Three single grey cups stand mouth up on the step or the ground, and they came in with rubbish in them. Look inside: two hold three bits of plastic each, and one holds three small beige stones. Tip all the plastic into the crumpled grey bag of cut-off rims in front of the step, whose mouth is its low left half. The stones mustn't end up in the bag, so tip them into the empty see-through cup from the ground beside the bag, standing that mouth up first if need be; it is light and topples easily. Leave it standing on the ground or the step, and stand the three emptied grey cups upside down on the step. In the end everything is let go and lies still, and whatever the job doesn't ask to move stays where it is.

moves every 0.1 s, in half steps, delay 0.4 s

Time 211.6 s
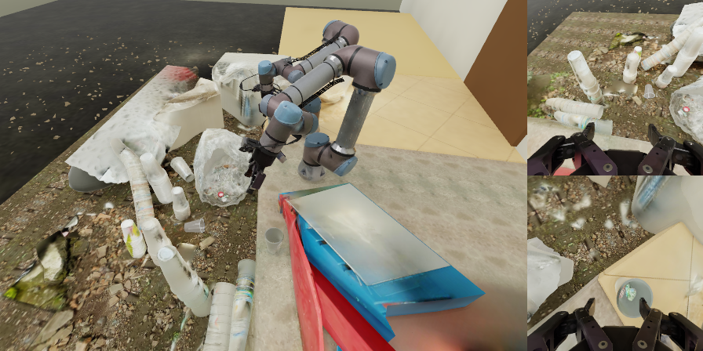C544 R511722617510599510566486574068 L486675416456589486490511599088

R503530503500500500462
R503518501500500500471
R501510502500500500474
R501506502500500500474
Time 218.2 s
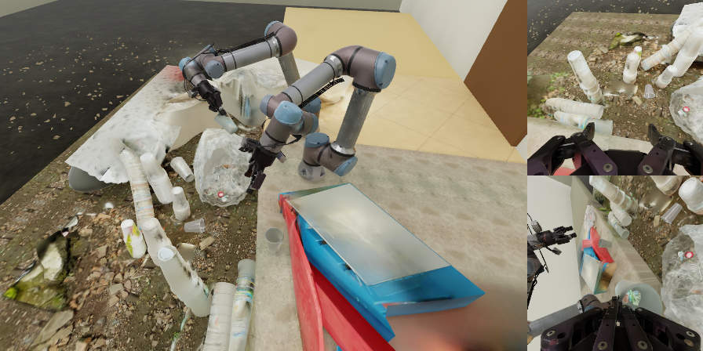C544 R454674537560554442461584537002 L485675416456589486490511599088

L363514685510542543500
L366512721514548546500
L400508680512538538500
L415504704515544539500
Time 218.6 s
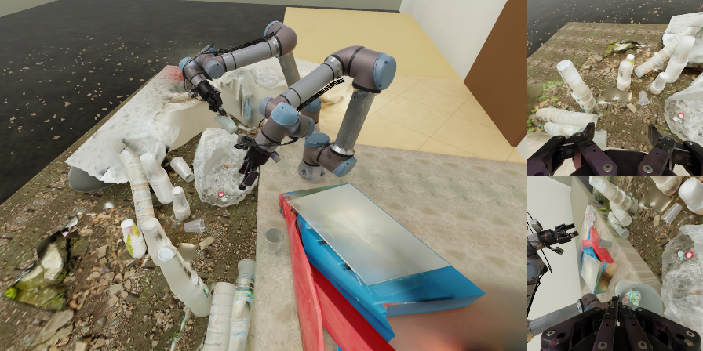C544 R454674537560554442461584537002 L477676423448585490496509600088

L434500723516548541500
L452496757519556544500
L469496708515546535500
L493494722520550535500
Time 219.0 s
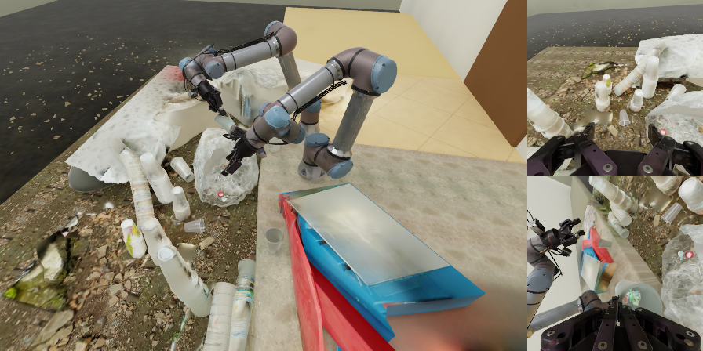C544 R454674537560554442461584538002 L461677446433574504512505599088

L518492724522552534500
L540490736522556536500
L563488737523558533500
L579486719523556532500
